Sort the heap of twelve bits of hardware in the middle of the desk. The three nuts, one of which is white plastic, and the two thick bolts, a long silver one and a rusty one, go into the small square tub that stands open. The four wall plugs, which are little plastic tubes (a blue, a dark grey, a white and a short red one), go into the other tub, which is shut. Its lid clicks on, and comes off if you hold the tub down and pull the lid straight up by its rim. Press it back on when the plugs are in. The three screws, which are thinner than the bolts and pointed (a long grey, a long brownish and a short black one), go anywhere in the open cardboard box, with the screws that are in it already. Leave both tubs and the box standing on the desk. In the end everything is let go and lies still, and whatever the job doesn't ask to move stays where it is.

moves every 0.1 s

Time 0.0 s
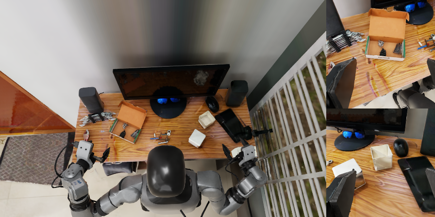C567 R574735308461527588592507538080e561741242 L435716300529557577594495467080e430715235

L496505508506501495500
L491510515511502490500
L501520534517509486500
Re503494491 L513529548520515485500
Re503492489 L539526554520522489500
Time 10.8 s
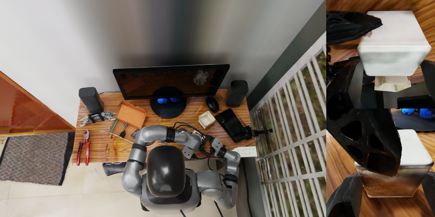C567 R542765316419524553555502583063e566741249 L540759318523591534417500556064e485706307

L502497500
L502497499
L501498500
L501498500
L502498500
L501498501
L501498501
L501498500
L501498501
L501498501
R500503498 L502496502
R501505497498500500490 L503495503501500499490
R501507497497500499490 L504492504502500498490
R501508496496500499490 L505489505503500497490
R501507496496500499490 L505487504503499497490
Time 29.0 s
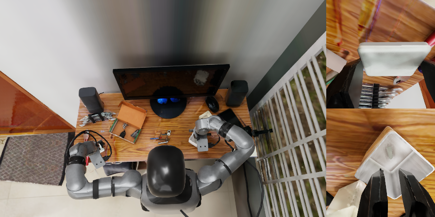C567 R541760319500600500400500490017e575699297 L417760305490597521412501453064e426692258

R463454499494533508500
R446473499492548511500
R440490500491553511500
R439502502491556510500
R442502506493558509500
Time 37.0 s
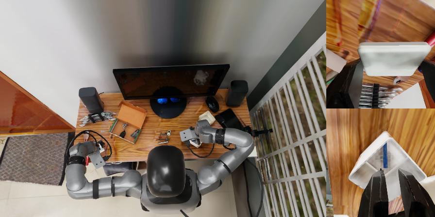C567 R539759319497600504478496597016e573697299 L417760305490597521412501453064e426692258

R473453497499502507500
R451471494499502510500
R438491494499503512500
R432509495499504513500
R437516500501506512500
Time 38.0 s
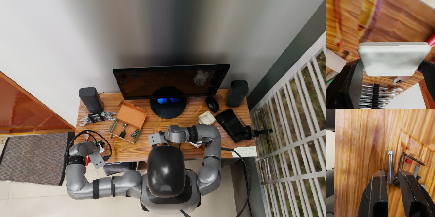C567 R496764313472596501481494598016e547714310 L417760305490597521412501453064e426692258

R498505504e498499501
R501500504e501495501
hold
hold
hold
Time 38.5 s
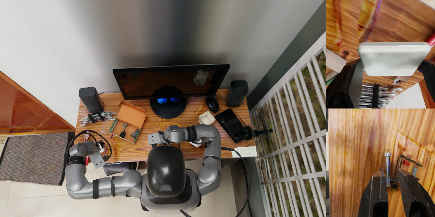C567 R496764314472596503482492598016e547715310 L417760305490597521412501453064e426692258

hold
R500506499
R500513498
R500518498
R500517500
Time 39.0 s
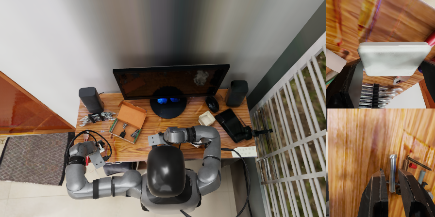C567 R496768313472596501483493598016e547716309 L417760305490597521412501453064e426692258

R500514501
R500510501
R500506501e501497501
R500503500e501496501
R501501498
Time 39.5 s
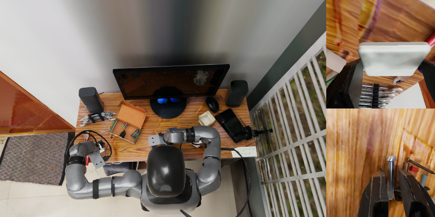C567 R496771314472596503483492598016e547717309 L417760305490597521412501453064e426692258

R501501498
hold
hold
hold
R500500500500500500484
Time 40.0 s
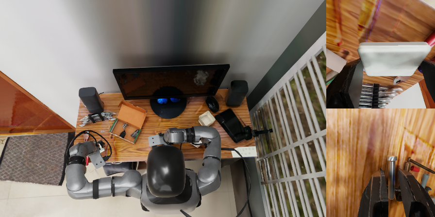C567 R496772314472596503483492598012e547717309 L417760305490597521412501453064e426692258

R500500499500499500484
R500500499500499500494
R500500499500500500494
R500500500500500500494
R502485500
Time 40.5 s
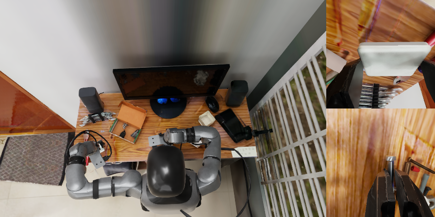C567 R496771314472596503482492598007e548715309 L417760305490597521412501453064e426692258

R503469501
R513450506499501497494
R523441509498503494494
R542455517496505492494
R556474522495505491494e535452487
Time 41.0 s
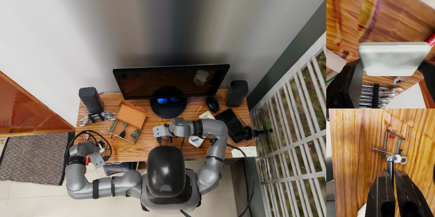C567 R507751320480598504486493599007e553700310 L417760305490597521412501453064e426692258

R565492527495504490494
R565501529496503489494
R568505531497504489494
R570503535498504489494
R569502535499503491494
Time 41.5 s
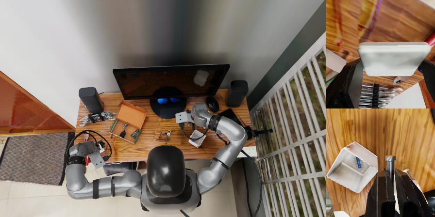C567 R536750334494600499493500600007e566691303 L417760305490597521412501453064e426692258

R568502535500502492494
R551510526500502495494e507514498
R535516517500501497494e503517501
R516519510
R507519508
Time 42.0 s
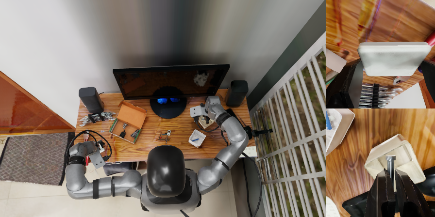C567 R552757342499600497494503600007e569696303 L417760305490597521412501453064e426692258

R503521506
R504522505
R504517504
R504513503
R504506503
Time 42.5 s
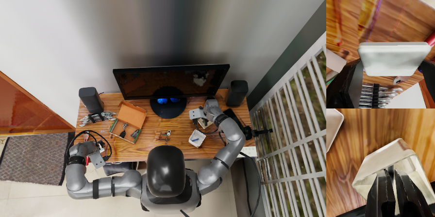C567 R552766342498600498494502600007e567700304 L417760305490597521412500453064e426692258

R504502503
R505499502
R504499502
R504500502
R504499502
R504499502
R504499502
R505499502
R504499502
R504499502
R505499502
R505499502
R505499502501501499514
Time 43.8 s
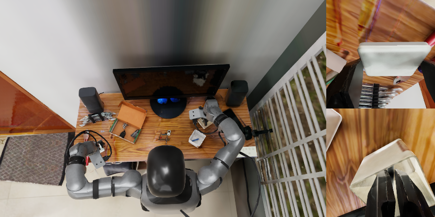C567 R551766343498600498493501600008e567700304 L417760305490597521412500453064e426692258

R505499502501501499512
R504484502501501499508
R504468501
R489455495501502501500
R474453488501502505500
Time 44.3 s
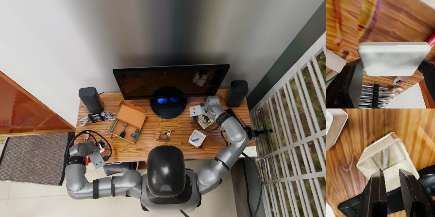C567 R550754343498600501494499600018e568696303 L417760305490597521412500453064e426692258

R452471479501502509500
R437491473501502511500
R430502470502503513500
R430502471503503513500e486522514
R433508471502504513500e480534517
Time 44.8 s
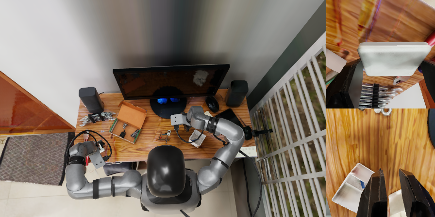C567 R522753328481598501495498600018e564697305 L417760305490597521412500453064e426692258

R433510475504504513500
R445517481505505511500
R454524484504504508500
R471522493504504504500
R481518498503503502500
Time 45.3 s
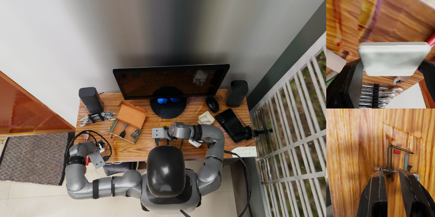C567 R499762317467594504497495600018e552716309 L417760305490597521412500453064e426692258

R493510503502503500500
R497505503e498499501
R501502502e501495501
hold
hold
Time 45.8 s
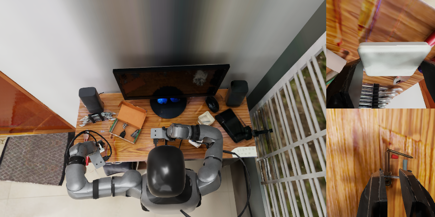C567 R498764318468594506499493600018e550717309 L417760305490597521412500453064e426692258

hold
hold
R500507501
R500514500
R500518500
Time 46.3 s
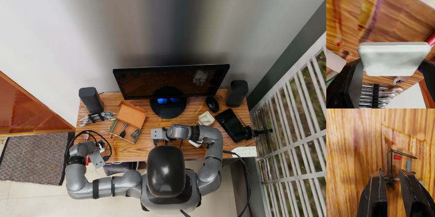C567 R498767318468595505499494600018e550718308 L417760305490597521412500453064e426692258

R500518501
R499514501
R499511500
R499506500e501497501
R500503499e501496501
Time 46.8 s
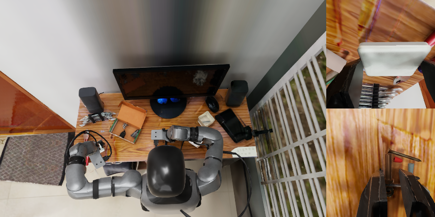C567 R498772319468594507500492600018e551719307 L417760305490597521412500453064e426692258

R500501498
R499501498
hold
hold
hold
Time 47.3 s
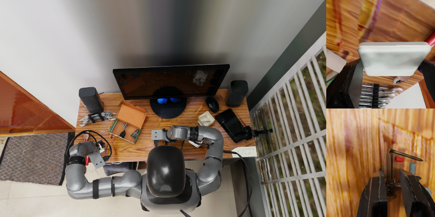C567 R498772319468594507500493600018e551718308 L417760305490597521412500453064e426692258

R499500499500499500483
R500500499500499500483
R500500499500500500493
R500500499500500500495
R500500499500500500495
R500500499499500500495
R502485499
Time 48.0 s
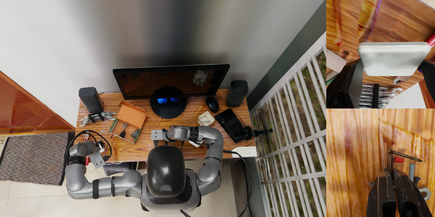C567 R498771319468594507499492600006e551716308 L417760305490597521412500453064e426692258

R503470500499499500495
R513451504500493496495
R521441506500488493495
R541455512499484490495
R555476514497481488495
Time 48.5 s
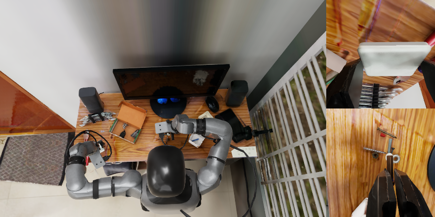C567 R508750324475597504485492599006e557698309 L417760305490597521412500453064e426692258

R566494522498478486495
R568502524499476485495
R572505528500477485495
R573503529501478486495
R572504529501482488495
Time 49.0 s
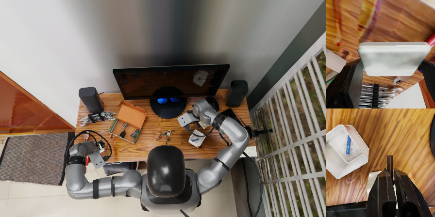C567 R537750336493600499454497589006e568692302 L417760305490597521412500453064e426692258

R570504528500486490495
R552510521500492494495
R535515514500497497495
R517521506
R509523504
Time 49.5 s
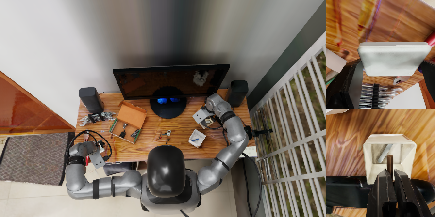C567 R553756343498600498444501583006e569697303 L417760305490597521412500453064e426692258

R506524502
R505524501
R505519501
R505514502
R505508502
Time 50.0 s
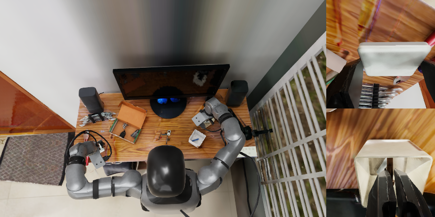C567 R553765344498600499444500583006e568701304 L417760305490597521412500453064e426692258

R506504501e502506498
R506501500
R504499502
R503498502
R504499501
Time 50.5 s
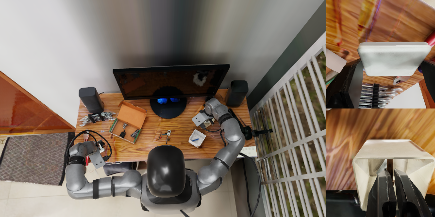C567 R553766344498600499444500583006e568702303 L417760305490597521412500453064e426692258

R504499501
R504499501
R504499501
R504499501
R504499501
R504499501
R504499501
R504499501501501499514
R504499501501501499510
R503484501501501500506
R502468501
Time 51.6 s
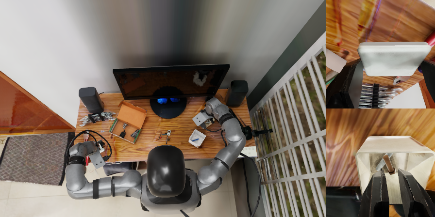C567 R555763344500600500445500583015e568701303 L417760305490597521412500453064e426692258

R487456493500494500500
R471453485499486500500
R451472473499477500500
R439492467499473501500
R433504463499469500500
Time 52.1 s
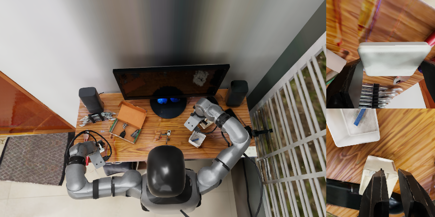C567 R537750334500600498423501564015e568693302 L417760305490597521412500453064e426692258

R432504465500468500500
R434510466501469500500
R436515467501470501500
R446524473501476500500
R456530478501481500500
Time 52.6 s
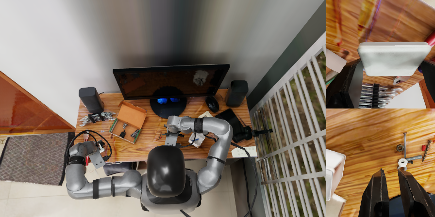C567 R509757318500600497402500521015e554696310 L417760305490597521412500453064e426692258

R471528487502490500500
R481524493502497500500
R492514499
R497506501
R501502502
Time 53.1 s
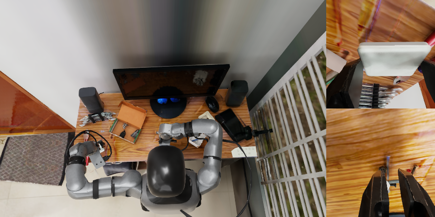C567 R502764314500600499401500515015e546702312 L417760305490597521412500453064e426692258

hold
hold
R501508501
R501515502
R500519502
R500518501
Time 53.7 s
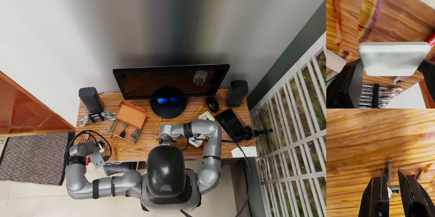C567 R502769315500600499401500516015e545704312 L417760305490597521412500453064e426692258

R500514501
R500511501
R500506500
R500503500
hold
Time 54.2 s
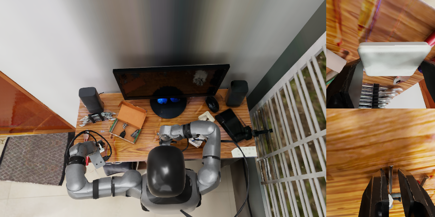C567 R502772315500600499401500516015e545706312 L417760305490597521412500453064e426692258

hold
R500501499499500500486
R500501499499500500486
hold
hold
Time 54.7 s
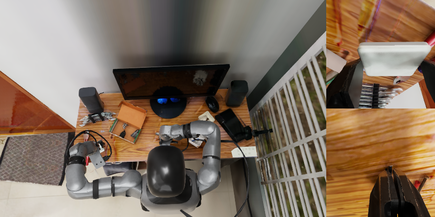C567 R502772315500600499401500516004e545706312 L417760305490597521412500453064e426692258

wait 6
R500486499
R500471500501500501498
R487451502503506506498
R474440504505512511498
R452452507507517516498
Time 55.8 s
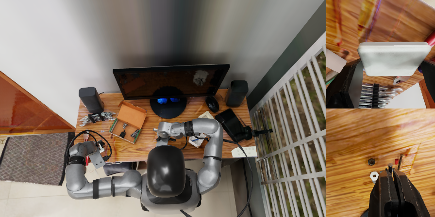C567 R497757316492600503403491524004e544700312 L417760305490597521412500453064e426692258

R438469511508520519498
R428485516509522520498
R428489523510524520498
R429496526510523519498e448522488
R431500529510523518498e448523481
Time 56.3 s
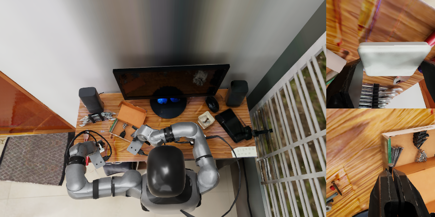C567 R464754317468593517419464547004e524705309 L417760305490597521412500453064e426692258

R450517529508517513498
R470532530507512507498
R487533524505506502498
R493526517504502500498
R499512513503501500498
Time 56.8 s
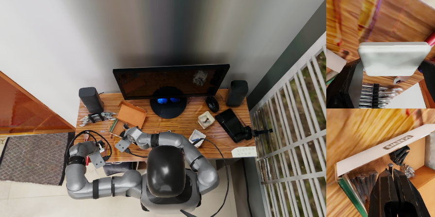C567 R452766323462589525430455555004e512714301 L417760305490597521412500453064e426692258

R501504509503500500498
R501499505503500499498
R501499503
R501499503
R501499503
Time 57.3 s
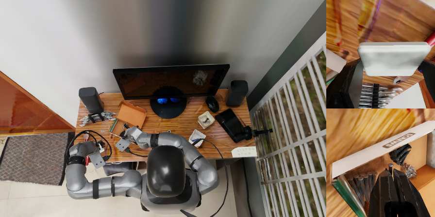C567 R452767324462589526431455556004e512714300 L417760305490597521412500453064e426692258

R501499503
R501498503
R501498503
R501498503
R500498503
R500498503
R501498503
R500498502
R500498502
R501498503
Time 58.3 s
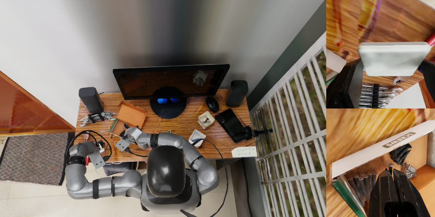C567 R452767324463589526431455556004e512714300 L417760305490597521412500453064e426692258

R501498503
R501498503502499500521
R501498503502499500521
R504484499502499500514
R507469495
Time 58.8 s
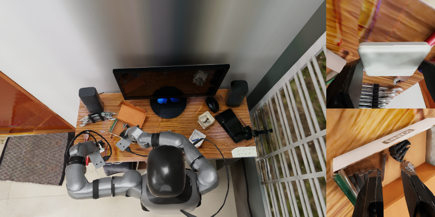C567 R453764325463589527431454556023e514713302 L417760305490597521412500453064e426692258

R525460490500492494500
R540461483496485488500
R556484482493478483500
R563505480490474480500
R569519483490473479500
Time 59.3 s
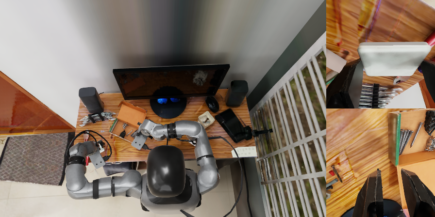C567 R476756323478597513412475540023e531704311 L417760305490597521412500453064e426692258

R570521484490472478500
R565519486492475482500
R560517489493479485500
R545513492496487491500
R532509495498492495500
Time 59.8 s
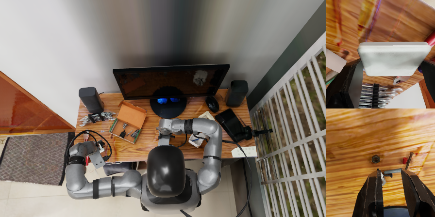C567 R502764319499600498401499515023e546703312 L417760305490597521412500453064e426692258

R516504497500496498500
R506500499
hold
R500498502
R501499503
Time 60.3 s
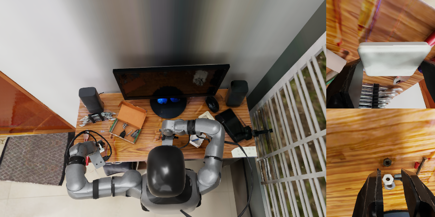C567 R505765318500600498401500512023e548703312 L417760305490597521412500453064e426692258

R501499503
R500498503
R501498503
R500498502
R500498502
R501498503
R500498503
R500498503
R502505503501501500500
R503512502501502500500
R502516503
R501516503
R501512504
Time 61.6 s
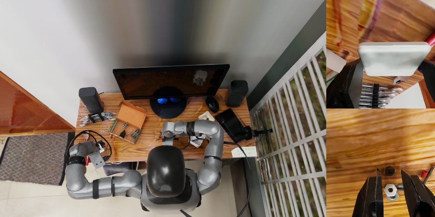C567 R505771318500600497401500513023e548706311 L417760305490597521412500453064e426692258

R501509504
R501504504
R500501503
R500499502
R500499502
R500499502
R501499502
R500499502
R500499502
R500499502
R500499502
R501499502
R500499502
R500499502
